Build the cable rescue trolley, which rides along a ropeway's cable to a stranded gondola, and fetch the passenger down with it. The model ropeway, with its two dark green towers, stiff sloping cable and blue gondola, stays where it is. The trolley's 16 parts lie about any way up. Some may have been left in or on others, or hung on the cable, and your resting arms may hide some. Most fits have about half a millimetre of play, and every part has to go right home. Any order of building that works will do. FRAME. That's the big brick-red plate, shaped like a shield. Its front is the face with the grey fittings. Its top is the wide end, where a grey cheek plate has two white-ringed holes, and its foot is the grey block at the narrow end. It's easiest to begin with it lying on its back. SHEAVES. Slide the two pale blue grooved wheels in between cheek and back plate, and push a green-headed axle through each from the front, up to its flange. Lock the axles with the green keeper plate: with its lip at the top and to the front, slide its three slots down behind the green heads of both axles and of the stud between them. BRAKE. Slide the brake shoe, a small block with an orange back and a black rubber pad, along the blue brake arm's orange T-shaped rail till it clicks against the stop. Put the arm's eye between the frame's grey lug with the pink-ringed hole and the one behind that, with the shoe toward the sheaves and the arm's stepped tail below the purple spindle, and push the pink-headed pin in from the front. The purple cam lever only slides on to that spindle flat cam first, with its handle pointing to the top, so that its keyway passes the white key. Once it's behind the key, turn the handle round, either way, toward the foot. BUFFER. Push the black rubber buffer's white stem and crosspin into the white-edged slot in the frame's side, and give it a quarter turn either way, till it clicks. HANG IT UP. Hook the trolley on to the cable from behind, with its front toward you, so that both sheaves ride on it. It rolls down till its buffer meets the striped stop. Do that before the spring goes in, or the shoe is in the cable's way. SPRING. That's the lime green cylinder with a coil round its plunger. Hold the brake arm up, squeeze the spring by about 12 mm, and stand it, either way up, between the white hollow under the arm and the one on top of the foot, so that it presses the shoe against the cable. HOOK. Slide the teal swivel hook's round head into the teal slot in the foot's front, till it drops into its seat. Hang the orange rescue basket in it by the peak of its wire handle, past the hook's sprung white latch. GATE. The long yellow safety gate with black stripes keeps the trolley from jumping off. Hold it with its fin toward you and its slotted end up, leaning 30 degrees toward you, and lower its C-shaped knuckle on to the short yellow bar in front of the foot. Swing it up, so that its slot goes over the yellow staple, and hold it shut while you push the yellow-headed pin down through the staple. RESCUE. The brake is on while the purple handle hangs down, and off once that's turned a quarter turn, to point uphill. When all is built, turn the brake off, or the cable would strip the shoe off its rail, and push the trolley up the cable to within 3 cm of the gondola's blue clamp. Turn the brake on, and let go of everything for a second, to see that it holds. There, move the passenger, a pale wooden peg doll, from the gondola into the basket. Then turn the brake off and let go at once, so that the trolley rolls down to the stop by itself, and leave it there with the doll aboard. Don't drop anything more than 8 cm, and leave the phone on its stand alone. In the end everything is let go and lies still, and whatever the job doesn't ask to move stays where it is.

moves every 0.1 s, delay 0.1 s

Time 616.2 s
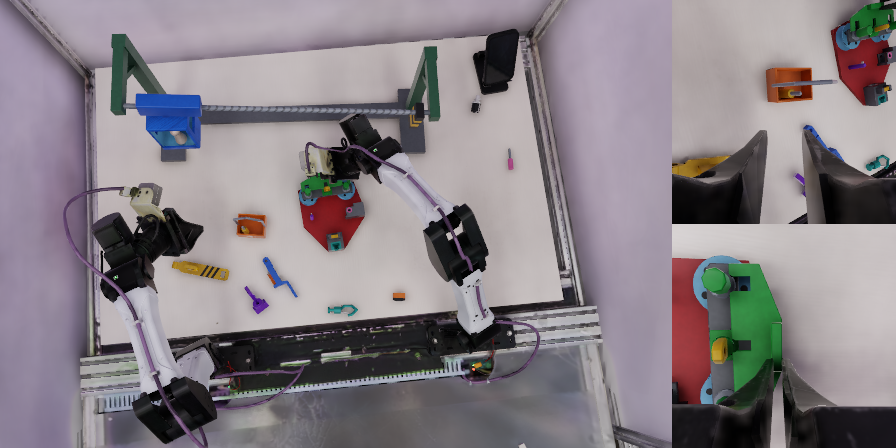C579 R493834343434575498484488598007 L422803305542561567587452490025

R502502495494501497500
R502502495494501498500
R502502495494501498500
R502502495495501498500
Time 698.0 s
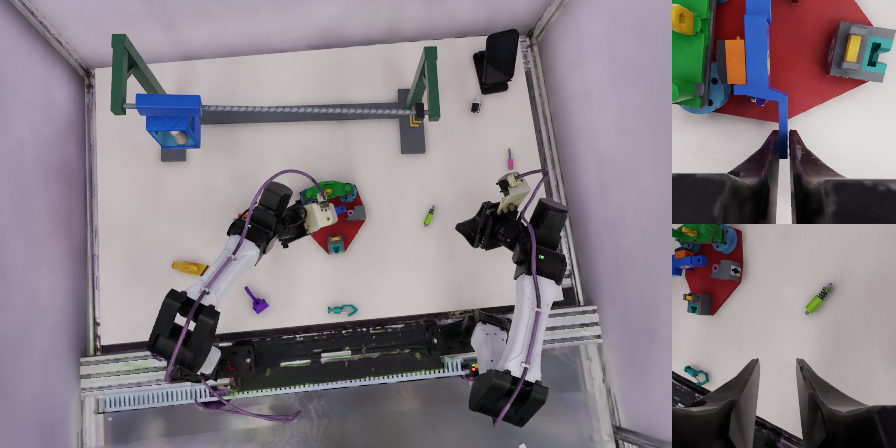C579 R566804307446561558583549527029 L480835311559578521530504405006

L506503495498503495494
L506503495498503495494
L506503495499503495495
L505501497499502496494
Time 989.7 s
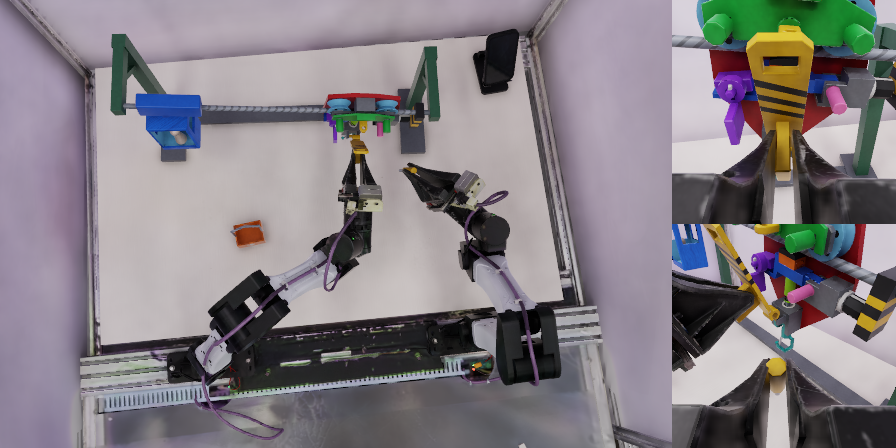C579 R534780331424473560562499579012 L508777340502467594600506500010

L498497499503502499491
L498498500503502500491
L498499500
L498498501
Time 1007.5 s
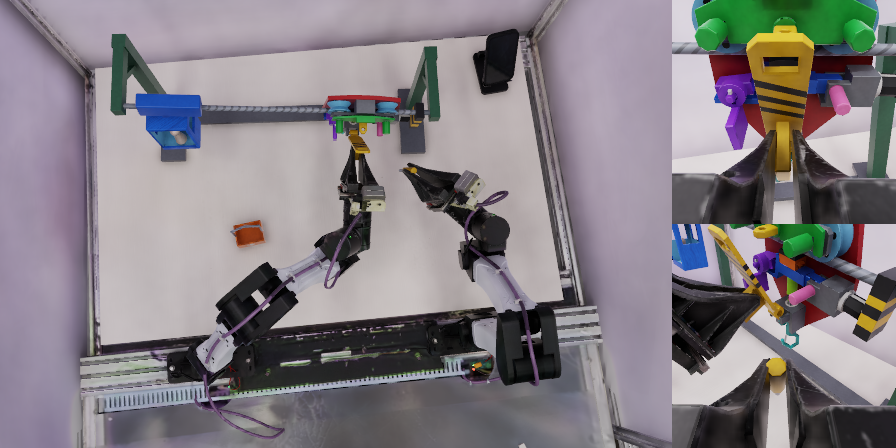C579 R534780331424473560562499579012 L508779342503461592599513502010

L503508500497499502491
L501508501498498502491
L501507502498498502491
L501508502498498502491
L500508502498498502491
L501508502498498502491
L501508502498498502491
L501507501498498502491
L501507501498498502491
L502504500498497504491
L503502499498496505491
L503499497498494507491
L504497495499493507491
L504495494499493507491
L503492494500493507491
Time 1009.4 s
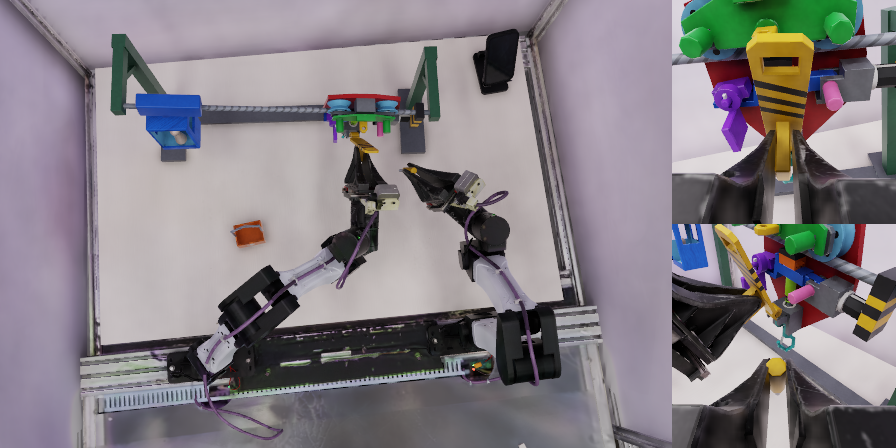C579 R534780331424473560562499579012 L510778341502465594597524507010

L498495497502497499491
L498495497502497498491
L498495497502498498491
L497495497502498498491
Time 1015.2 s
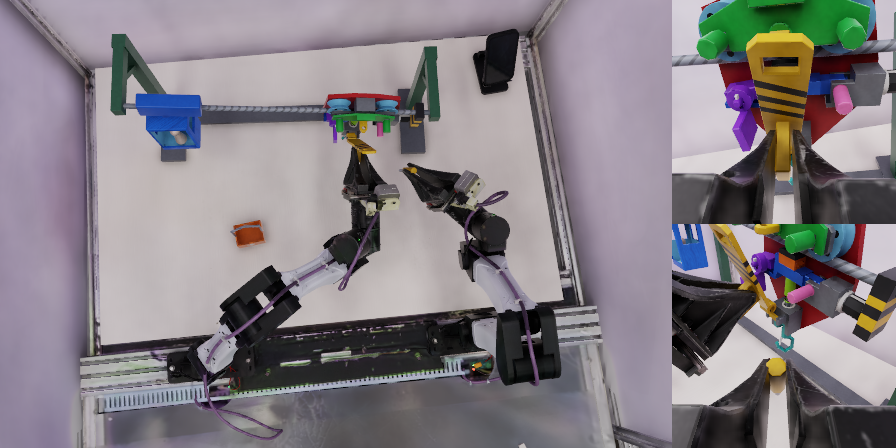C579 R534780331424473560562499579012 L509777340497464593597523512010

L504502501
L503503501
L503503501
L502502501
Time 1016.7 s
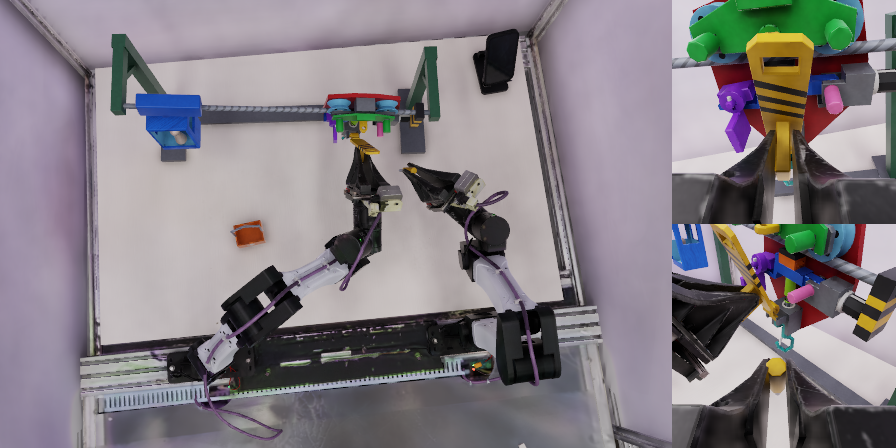C579 R534780331424473560562499579012 L510777340499464593597524510010

L496508503
L496509503499502499491
L495509503
L496509503499501498491
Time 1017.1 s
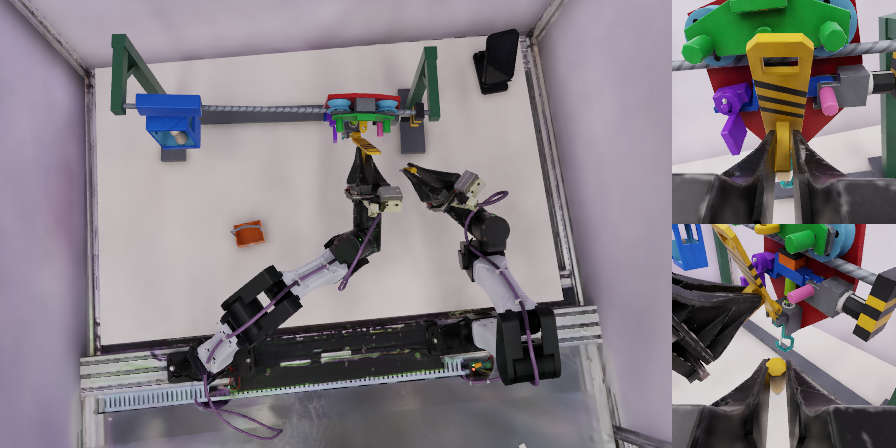C579 R534780331424473560562499579012 L511777341501463593597523508010

L494509503499501497491
L493510504499501497491
L492511505498502496491
L491511505498502496491
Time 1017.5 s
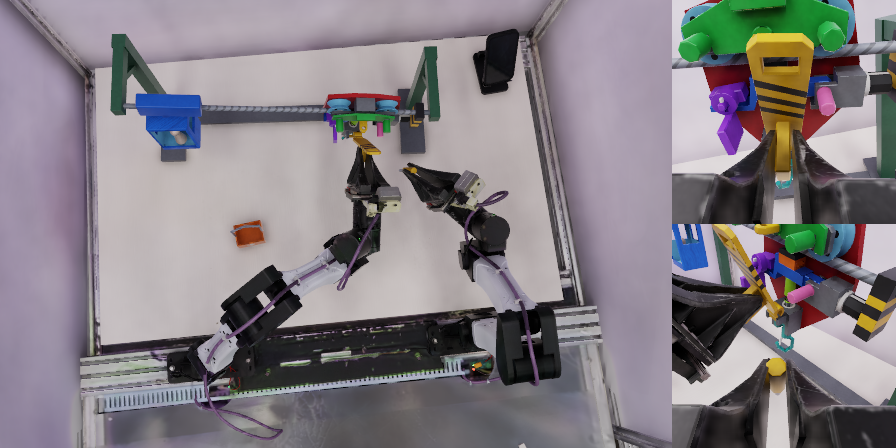C579 R534780331424473560562499579012 L511777341502463593597521507010

L491511504498502496491
L491510503498502496491
L490511503498501495491
L488511503498501495491
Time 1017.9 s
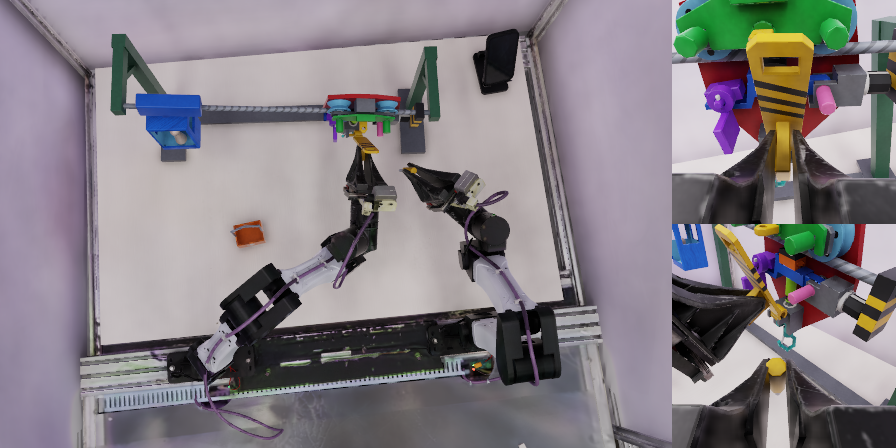C579 R534780331424473560562499579012 L511778342504462592598518504010

L489511503497500496491
L489511502497500498491
L490510502496499499491
L490510501496498499491
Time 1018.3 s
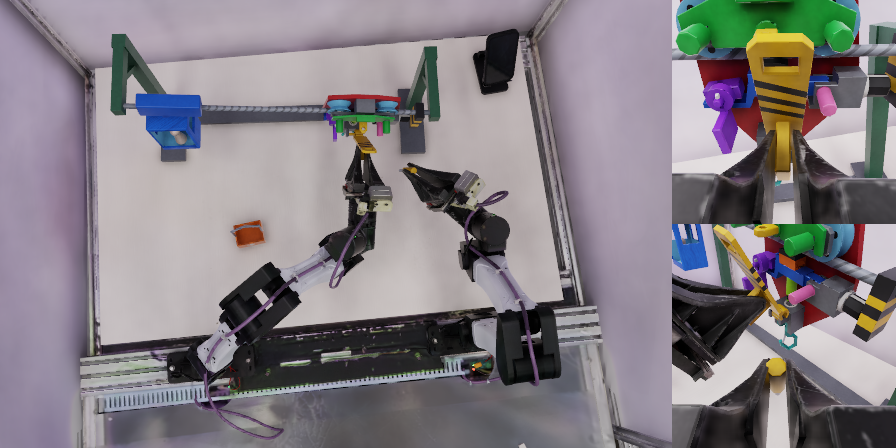C579 R534780331424473560562499579012 L511778342505461592599515501010

L490510502496498499491
L490510501496498500491
L490510502496497500491
L492510502496497501491
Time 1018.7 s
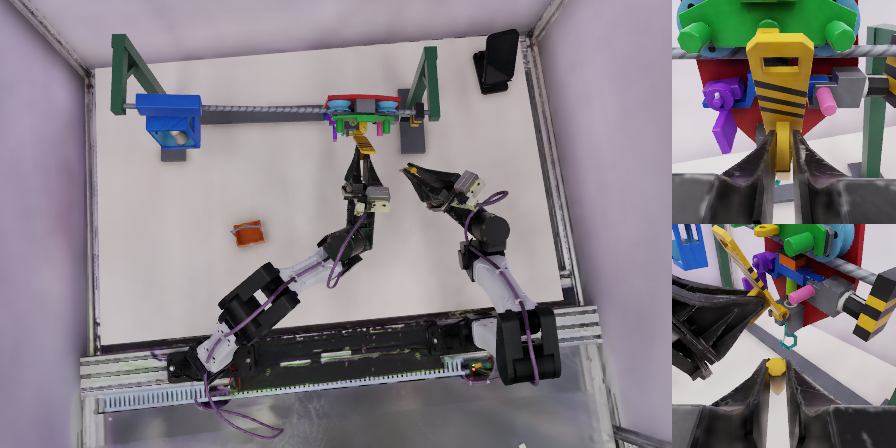C579 R534780331424473560562499579012 L510778342506461592599514500010

L492510503496496501491
L493509503496496502491
L493509503497496502491
L493508503497496502491
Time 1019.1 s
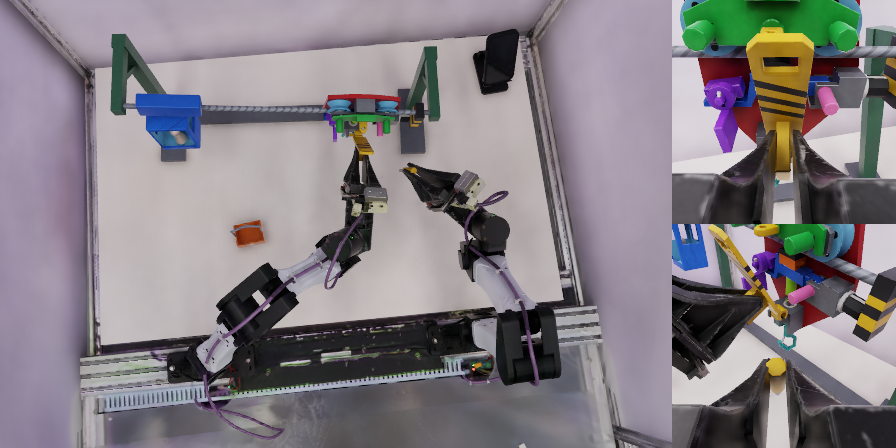C579 R534780331424473560562499579012 L510778342506461592599512499010

L494508503497496502491
L494508502497496502491
L495508502497496502491
L495508502497496502491
L497505500497495503491
L499503498497494505491
L500500497497492507491
L502498495498491508491
L504496495498491509491
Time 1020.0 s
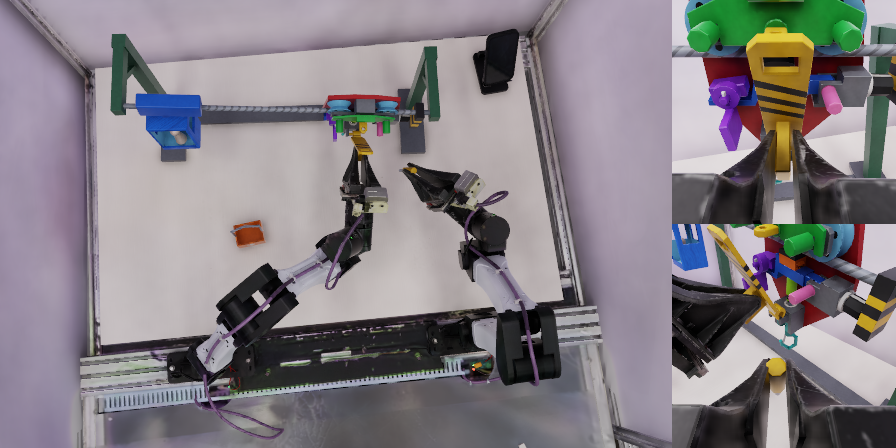C579 R534780331424473560562499579012 L509778341504462592599514502010

L506493494499492509491
L508491495500495506491
L507485497504497502491
L511479497507502498491
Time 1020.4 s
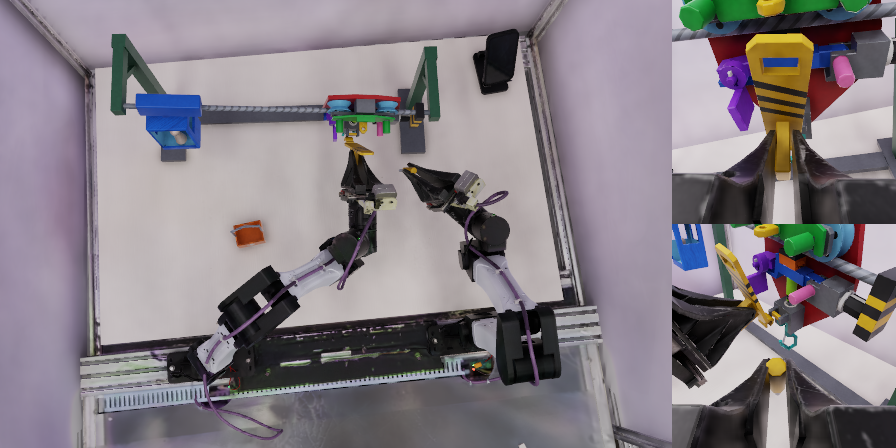C579 R534780331424473560562499579012 L506783341496471596596527512010

L515476497509505497491
L516475496509506496491
L517474496510507496491
L515476496509507496491
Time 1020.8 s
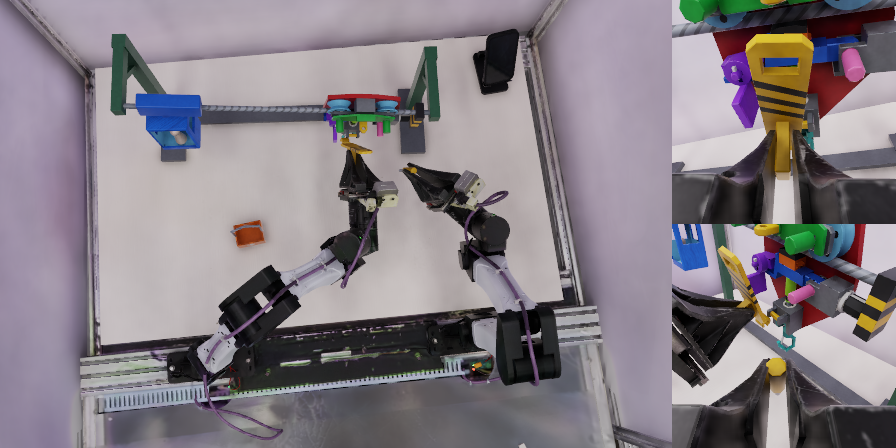C579 R534780331424473560562499579012 L506783341494471596595528514010

L513476496509507495491
L511478495509507495491
L509483496507506496491
L505491497504504498491
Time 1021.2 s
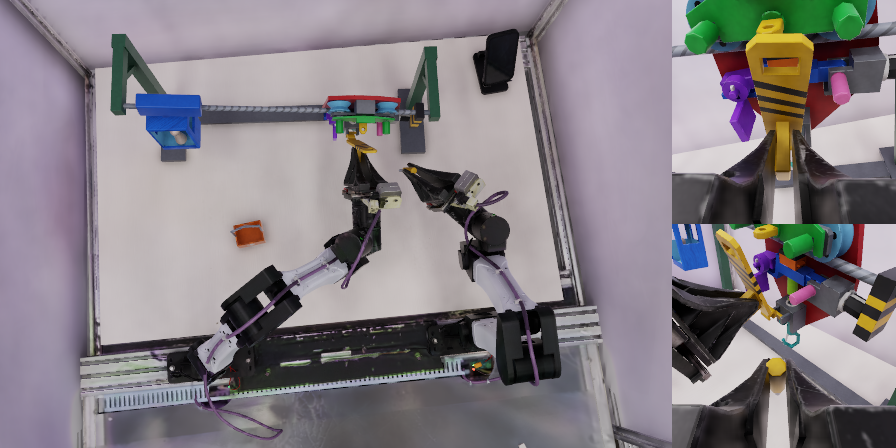C579 R534780331424473560562499579012 L509778341497466594596524512010

hold
L500503500
L499504500
L498504500
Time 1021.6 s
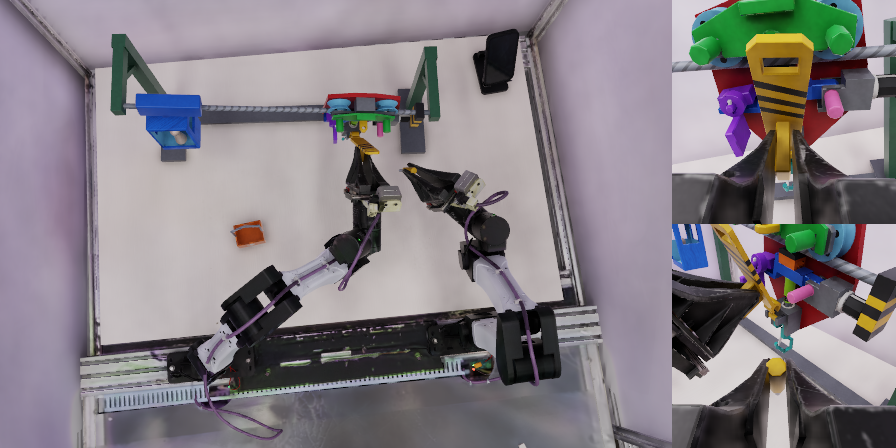C579 R534780331424473560562499579012 L510776341499462593597523510010

L498504500
L498504500
L499504500
L498504500
L499504500
L498504500
L498503500
L498502500
hold
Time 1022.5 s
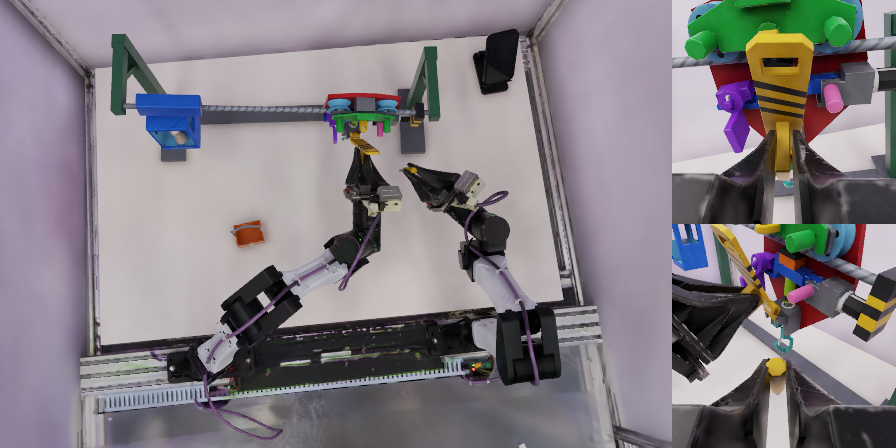C579 R534780331424473560562499579012 L510778341499464593597524510010

L499498500
L499498499
L499497499
L500497499
L500497499
L500497500
L500497500
L500497500
L498497500501500498491
L497497501500501497491
L496496501500502496491
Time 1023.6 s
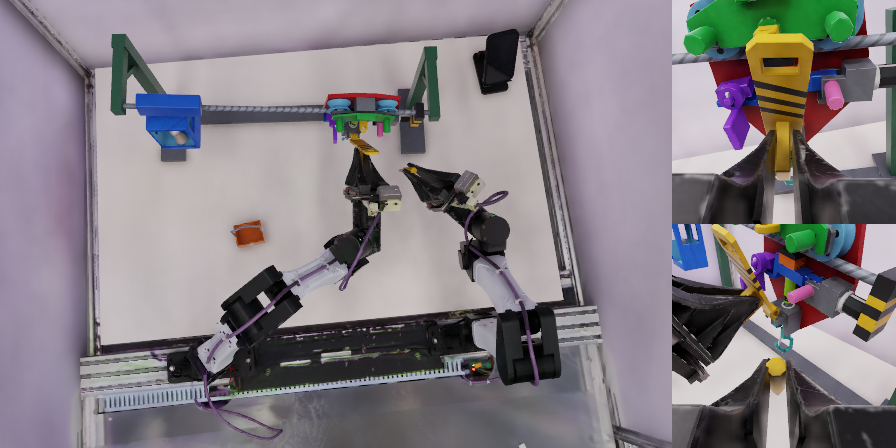C579 R534780331424473560562499579012 L510778341499464593597524510010

L495496501500503495491
L495496501500503495491
L495496501500503495491
L497496502500503495491
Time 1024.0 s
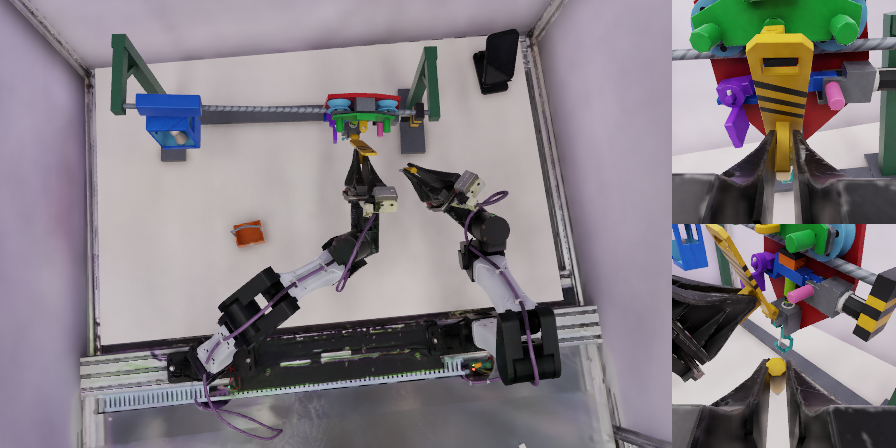C579 R534780331424473560562499579012 L509778340499465594598519508010

L497497502500504496491
L497496502501504496491
L496496502501504496491
L496495503501504496491
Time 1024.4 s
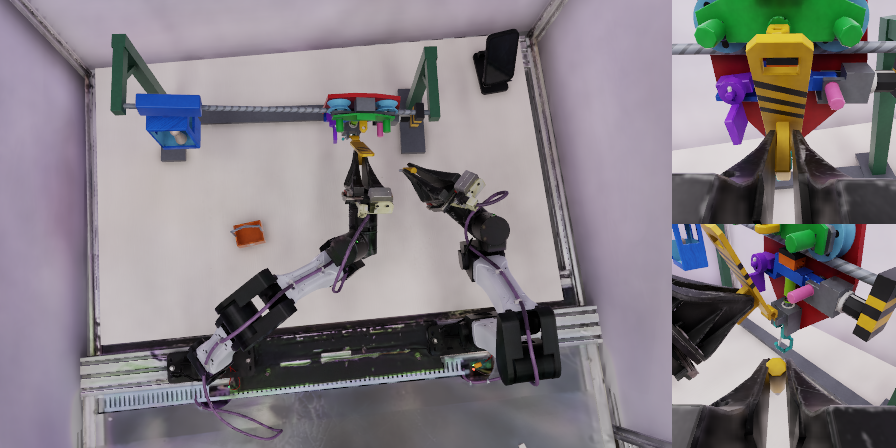C579 R534780331424473560562499579012 L509778339500466594599514505010

L496495503501504496491
L496495504501504496491
L496495504501504496491
L496496504500504496491
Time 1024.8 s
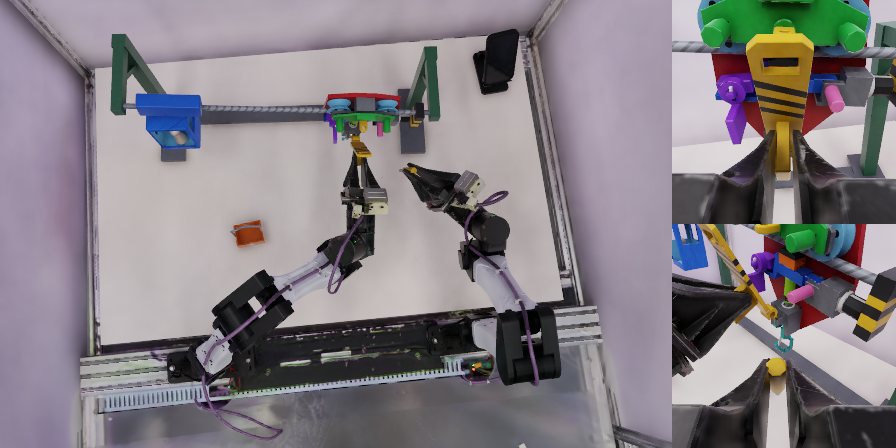C579 R534780331424473560562499579012 L509777339501466594600510502010

L496497504500504496491
L496497504501504497491
L497497504501503499491
L497498504
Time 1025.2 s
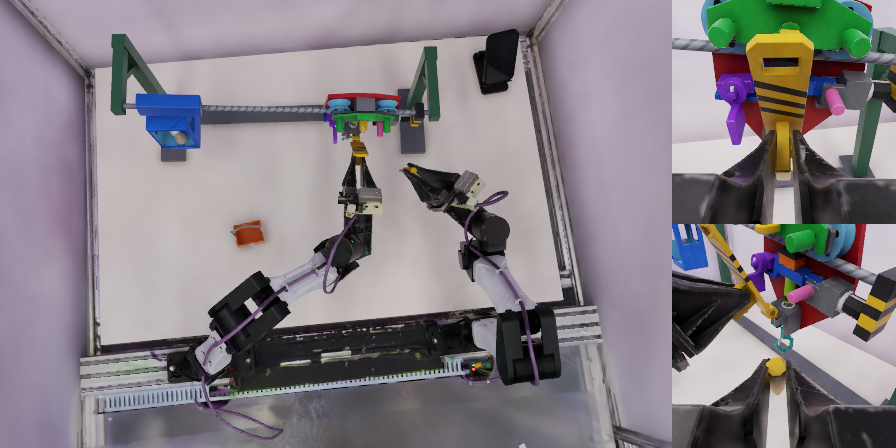C579 R534780331424473560562499579012 L508777339502466594600505499010

L498498504
L497497504
L497497503
L498498502
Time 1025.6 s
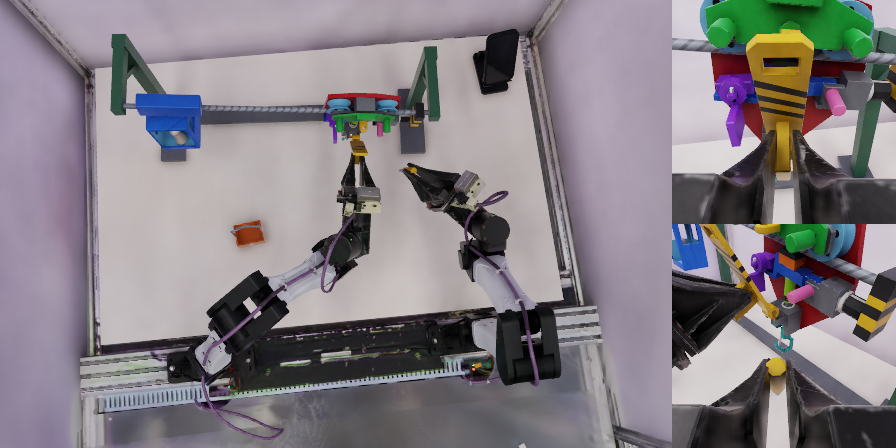C579 R534780331424473560562499579012 L508777340503466594600505498010

hold
hold
hold
hold
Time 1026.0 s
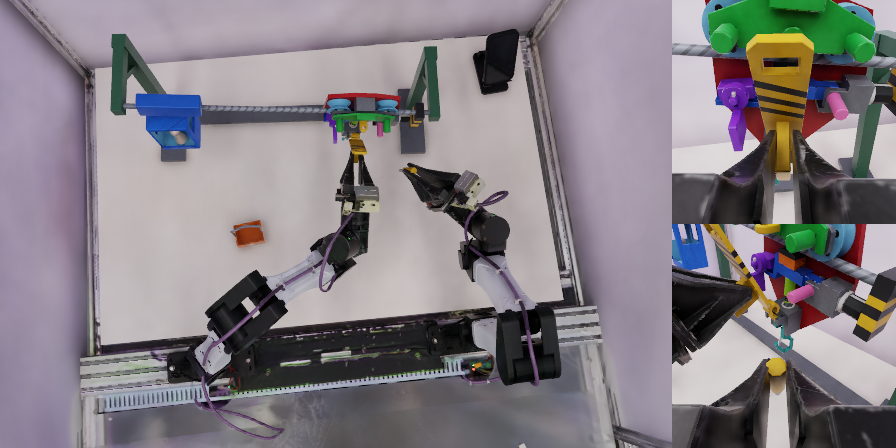C579 R534780331424473560562499579012 L508776340504466594600506498010

hold
L500502501
L499504501
L499505502
L499507503
L499507503499499500491
L499507503
L499508503
L499508503499498501491
L498509503
L498509503499498502491
L499510503499497503491
L500511504499497504491
L501512504500497505491
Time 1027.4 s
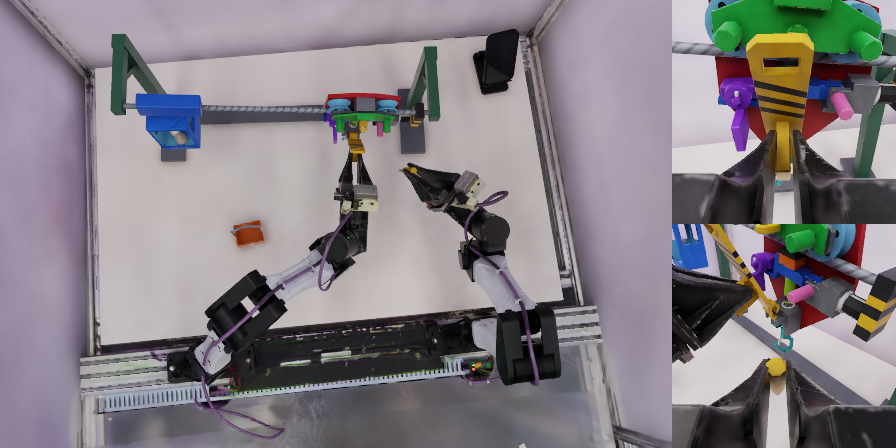C579 R534780331424473560562499579012 L507776341504466594600506498010

L502513504500496506491
L503514505500496506491
L504515505500496506491
L505515506500496505491
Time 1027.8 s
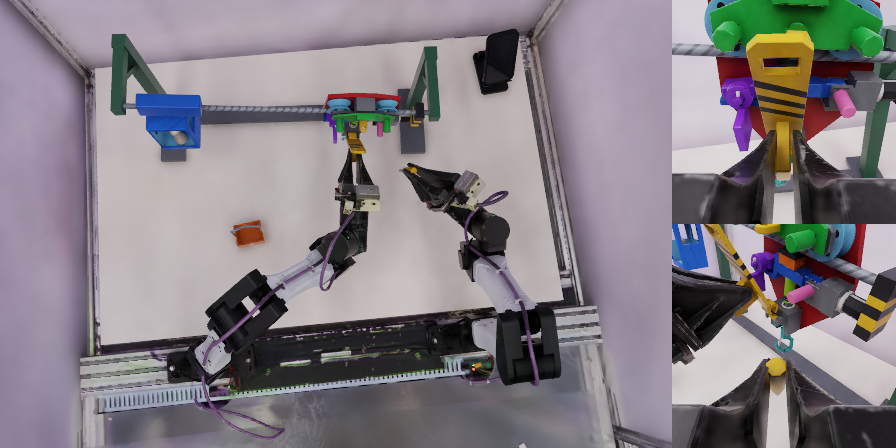C579 R534780331424473560562499579012 L507777341504466594600509500010

L505514506499495505491
L505514505499496504491
L504513505499496504491
L503513504499497503491
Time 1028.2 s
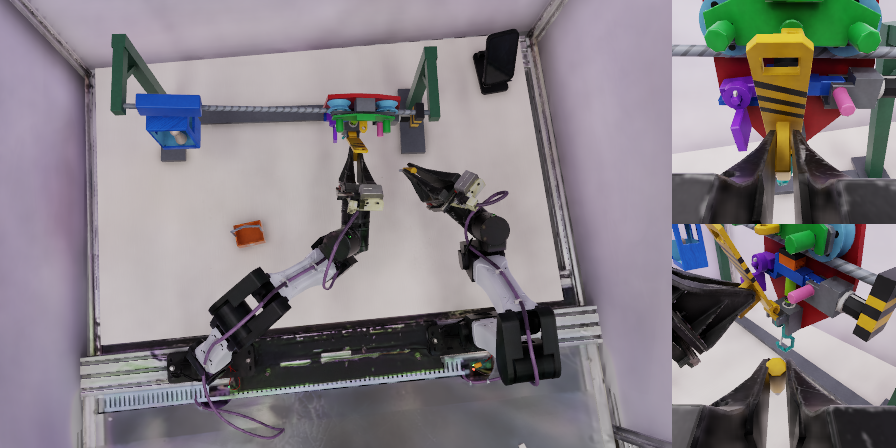C579 R534780331424473560562499579012 L507777341503465594599512501010

L504513504499497502491
L504513504499497502491
L503513503498497502491
L501512502498498502491
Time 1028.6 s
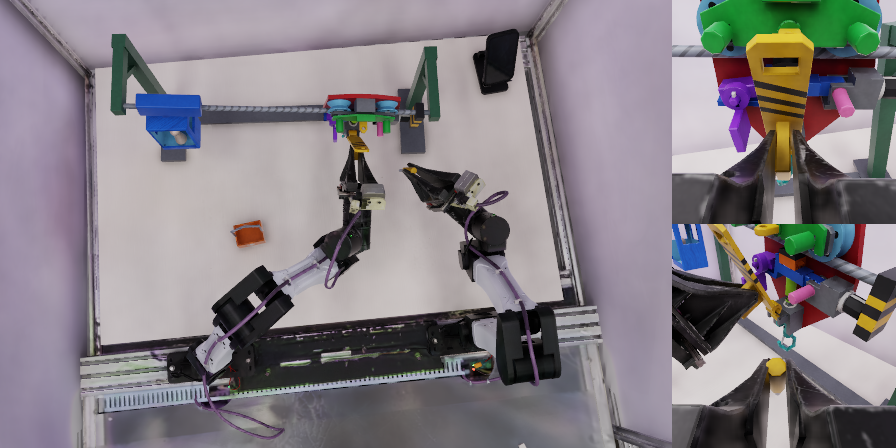C579 R534780331424473560562499579012 L507778342502463593599513503010

L500511502497498502491
L500511502497499502491
L500511502497499502491
L500511501497499502491
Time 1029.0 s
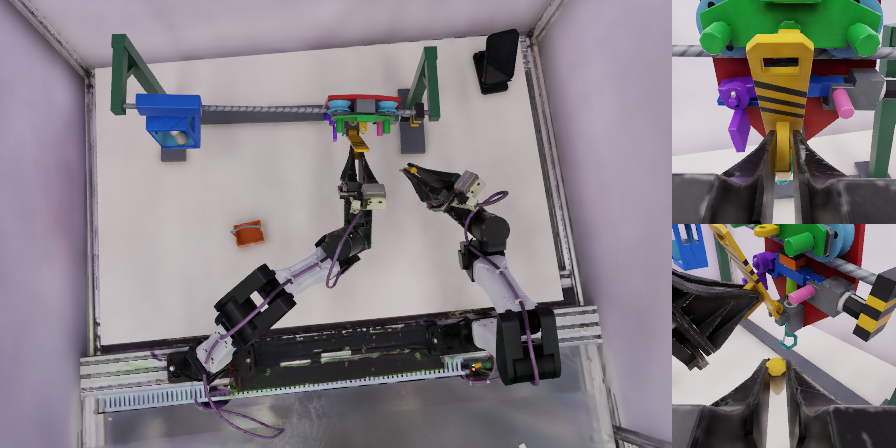C579 R534780331424473560562499579012 L507778342501463593599512504010

L500510501497499502491
L500510501497499502491
L498510502497499502491
L496509502497499502491
L495508502497499502491
L494508501497499502491
L498508500497500502491
L500509499497500502491
L502509499497500502491
L503509499497500502491
L503509500497500502491
L504509501497499502491
L502509502497499502491
L500509502497499502491
L499508501497500502491
L498508501497500502491
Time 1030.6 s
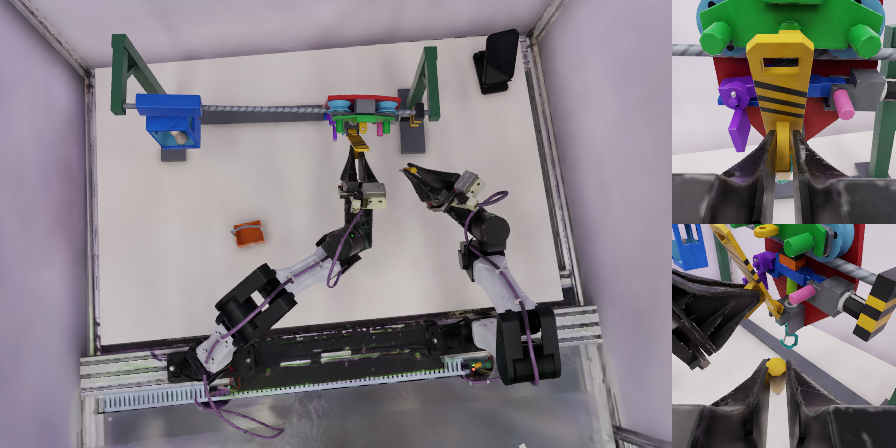C579 R534780331424473560562499579012 L507778343500463593599512504010

L498508501497500502491
L499508501497500502491
L499509500497500502491
L500508500497500502491
L500509500497500502491
L499508500498500502491
L499508500497500502491
L499508500497500502491
L500505498498501501491
L500502496498503499491
L501499494498504497491
L500496493498505496491
L500493493498505495491
L501491492498505495491
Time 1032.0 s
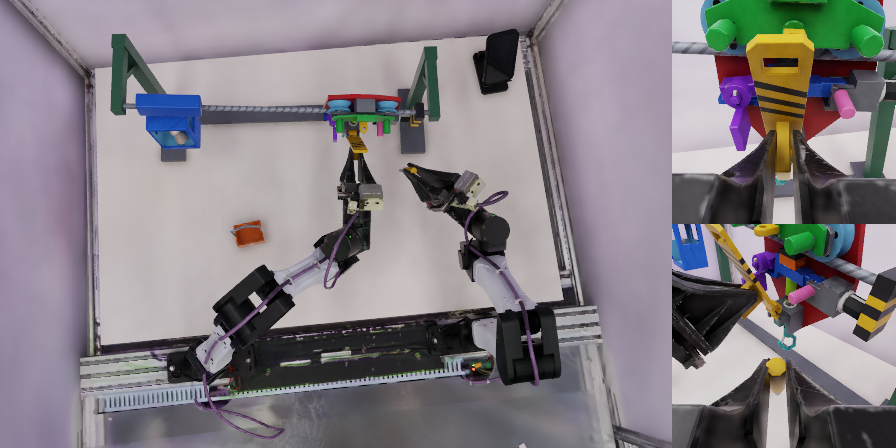C579 R534780331424473560562499579012 L507778342501463593600509502010

L502491494499504496491
L501490495500503497491
L501489495500502497491
L501489495501502497491
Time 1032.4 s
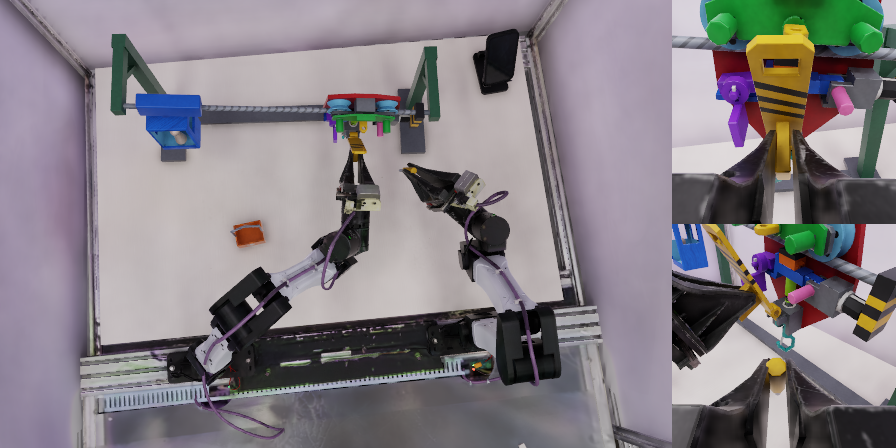C579 R534780331424473560562499579012 L507778341502465594600507500010

L501489495501502498491
L501489495501502498491
L501490495501502498491
L501490495501502498491
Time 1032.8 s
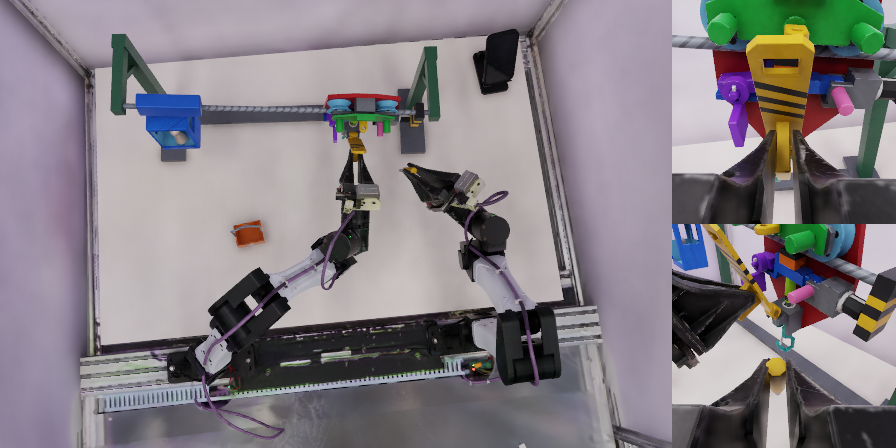C579 R534780331424473560562499579012 L507778341503467594600507499010

L501491496502502498491
L501492497502501498491
L500491499503501498491
L500486499504501497491
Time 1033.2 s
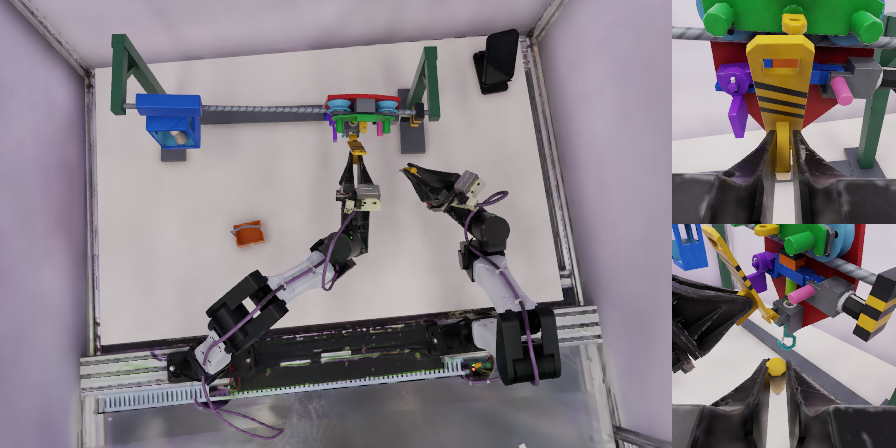C579 R534780331424473560562499579012 L507780340503470595600509500010

L500485499505502496491
L500485499505502496491
L500485499505502496491
L500485499505502497491
L501486499505502497491
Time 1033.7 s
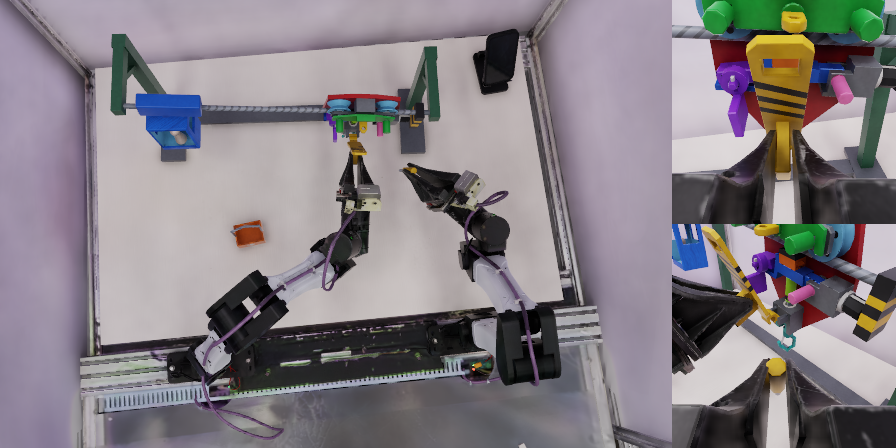C579 R534780331424473560562499579012 L507779340503469595600508500010

L501488500504501498491
L501491500503501499491
L500494501
L498497501
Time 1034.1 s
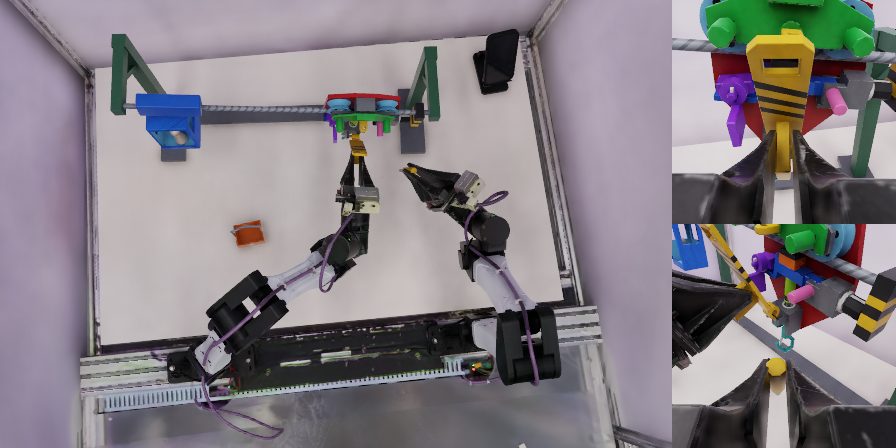C579 R534780331424473560562499579012 L508777340505465594600506497010

L498499501
L498500501
hold
L498501501
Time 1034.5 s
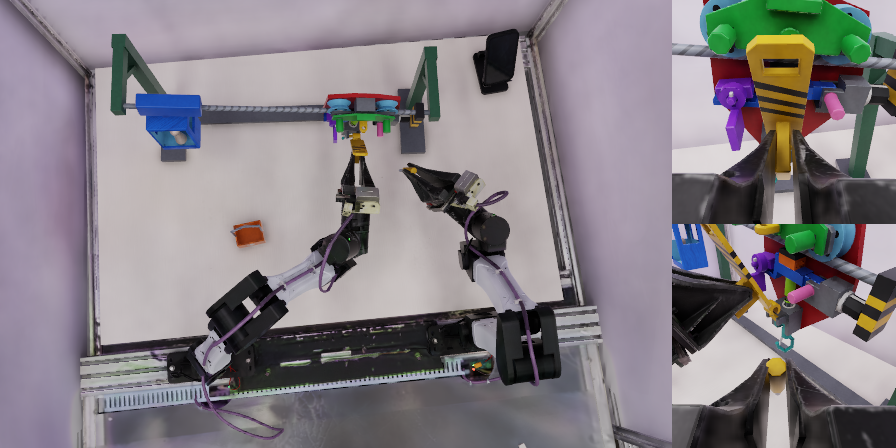C579 R534780331424473560562499579012 L508776340505465593600505497010

L498502500
L499502500
L499502501499498502491
L499503502499498503491
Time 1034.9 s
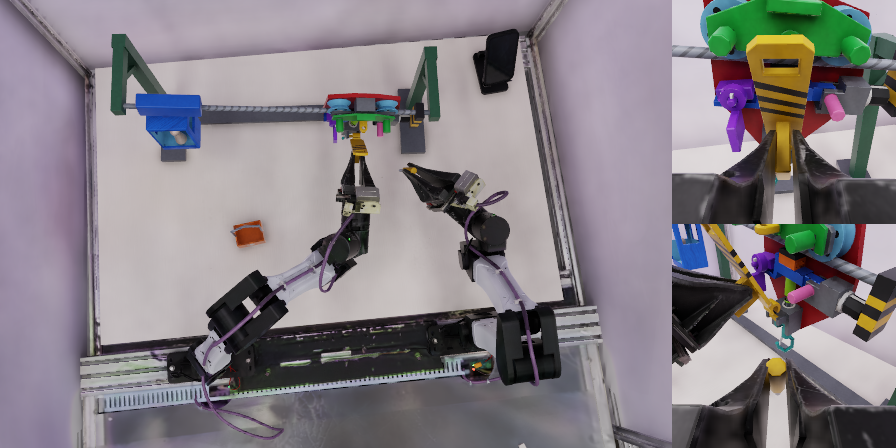C579 R534780331424473560562499579012 L508776340505465593600506497010

L499503502500498504491
L500505503500498505491
L501505503500498506491
L502506503500498506491
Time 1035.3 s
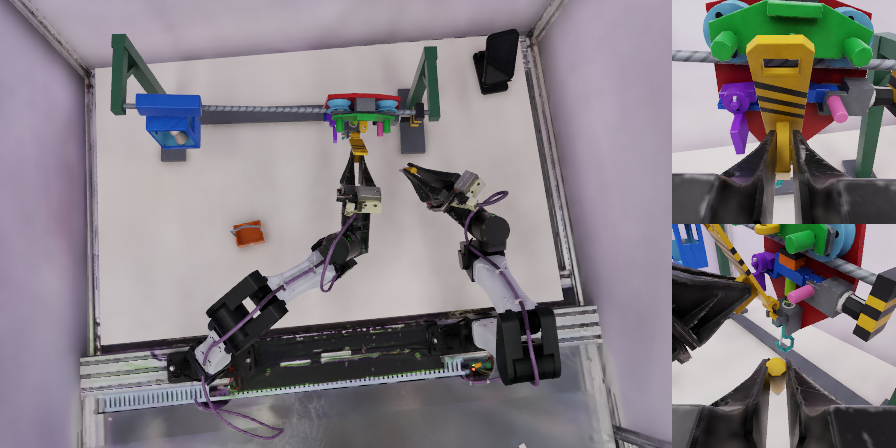C579 R534780331424473560562499579012 L508775340504464593600508499010

L502508503500498506491
L503510503500498506491
L504511504500498507491
L504512504500499507491
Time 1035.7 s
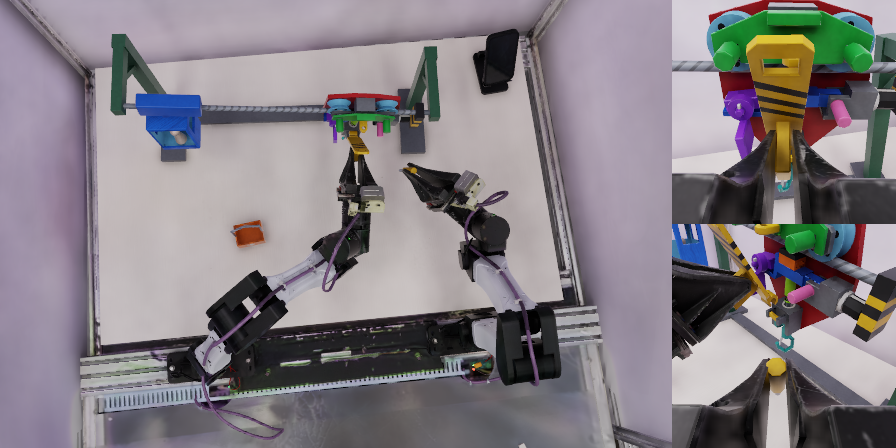C579 R534780331424473560562499579012 L507773340503463593599512501010

L505515505500499507491
L505518505499499507491
L506518505500499508491
L506519506500499508491
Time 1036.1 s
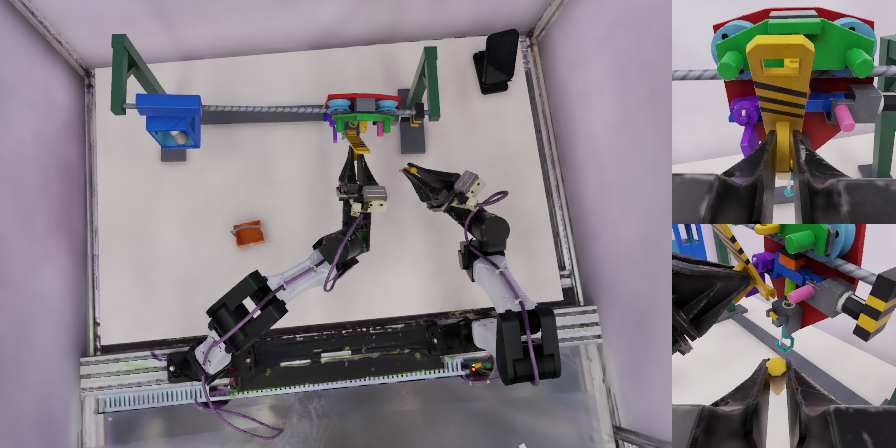C579 R534780331424473560562499579012 L507772340503462593599516503010

L506518506500499508491
L507518506500499508491
L506517506500500507491
L506516505499500505491
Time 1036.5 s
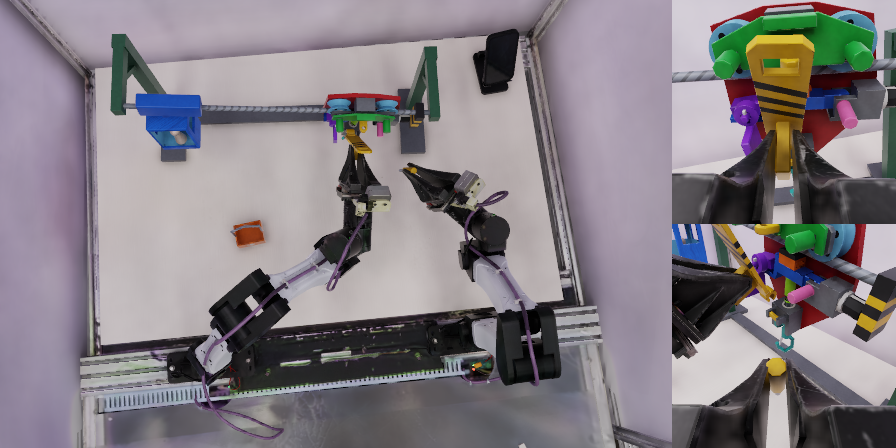C579 R534780331424473560562499579012 L507773341503462592597521506010

L506517505499501504491
L506517505499501504491
L506517505499501503491
L506515504499502503491
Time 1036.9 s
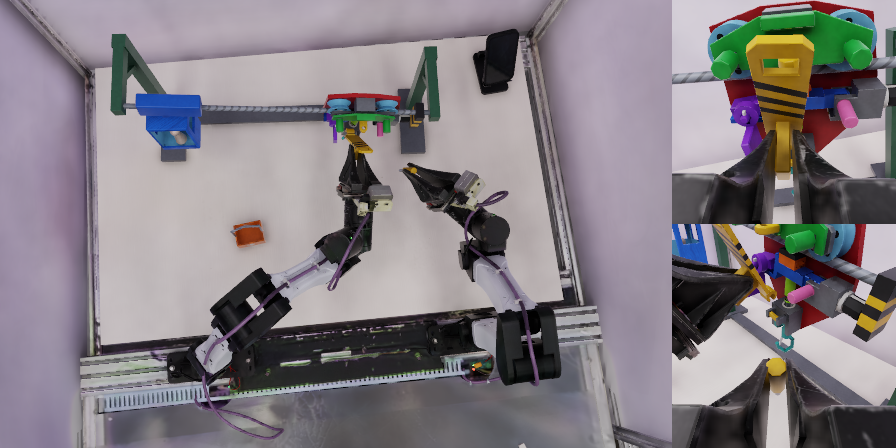C579 R534780331424473560562499579012 L507774341503462592597523506010

L504510503
L501502501
hold
hold
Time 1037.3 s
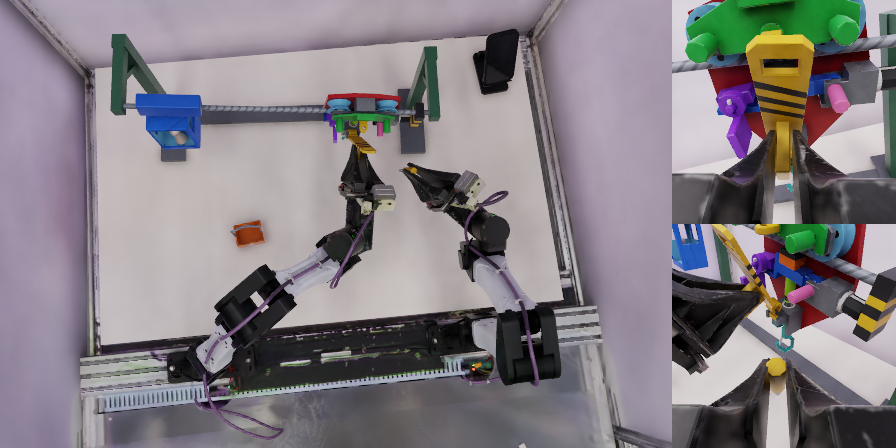C579 R534780331424473560562499579012 L509777342505463593597526505010

hold
hold
L501500499
L502500499
L502500499
L502500499
L502500499
L502500499
L502500499
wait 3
L500502501
L499504501
L500506501500500499491
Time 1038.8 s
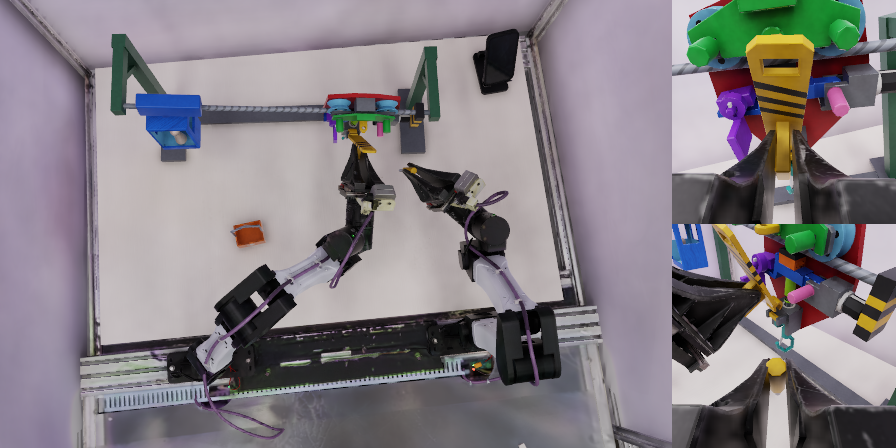C579 R534780331424473560562499579012 L509777342505462592597525505010

L500507501
L501506500
L502505499500501499491
L502505499500501498491
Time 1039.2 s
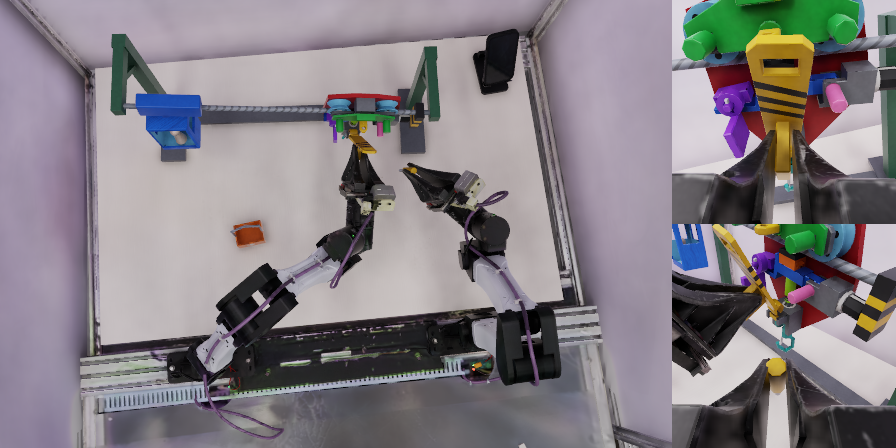C579 R534780331424473560562499579012 L509778342505462592597524505010

L501506500
L500506500500500496491
L498506501500500495491
L497507501500500495491
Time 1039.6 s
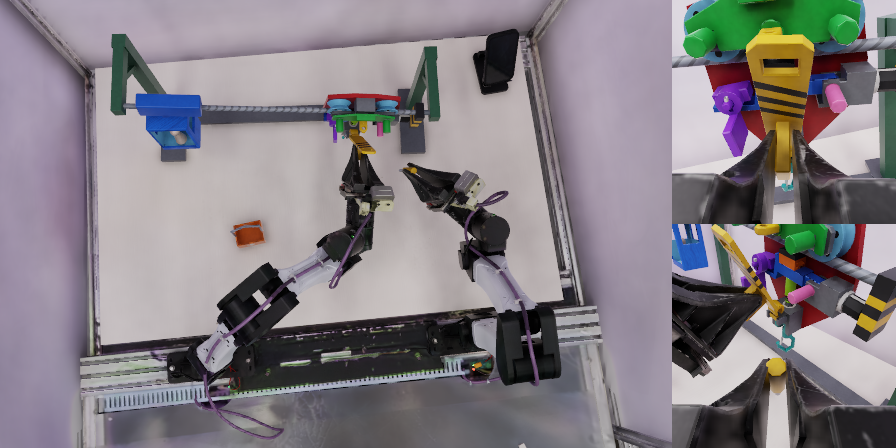C579 R534780331424473560562499579012 L509778342505461592597522504010

L496507501499500494491
L497506501499500496491
L498506500
L499506500
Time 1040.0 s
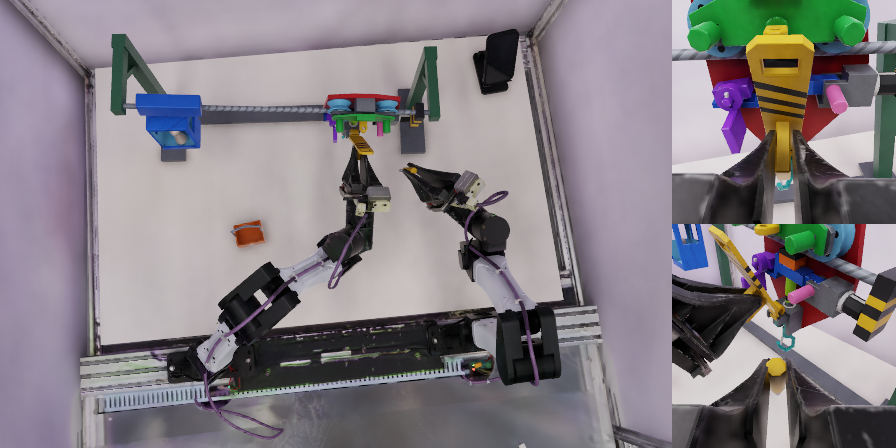C579 R534780331424473560562499579012 L509778342503460592598517504010

L499506500
L499507500
L499507500
L499507500
